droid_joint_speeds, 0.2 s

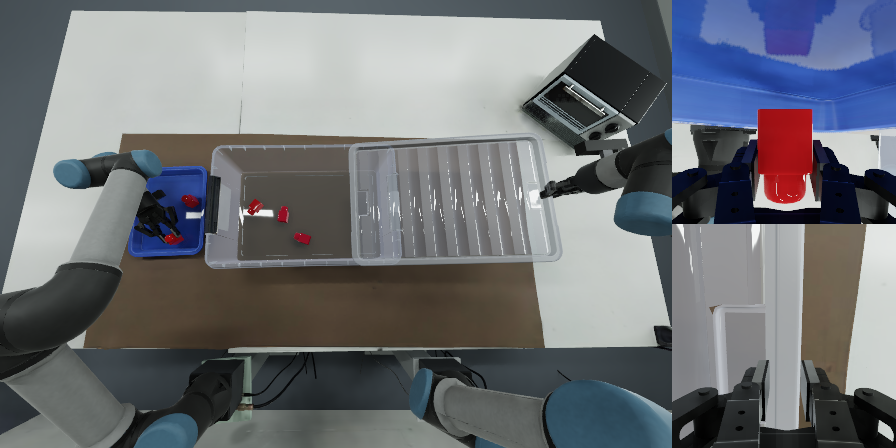R joints -209 -67 78 -103 -94 -31, 633 -623 241, 0 -7 -100, 3 -100 7, 20. L joints -169 -33 56 -47 -111 -9, 530 560 57, -77 -51 -39, 56 -83 0, 29. Camera 434 7 863, 17 -2 -99, 0 -100 2

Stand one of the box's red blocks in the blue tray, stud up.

[0.00, 0.00, 0.00, 0.00, 0.00, 0.00, 1.00, 0.00, 0.02, 0.01, -0.03, 0.00, 0.00, 1.00]
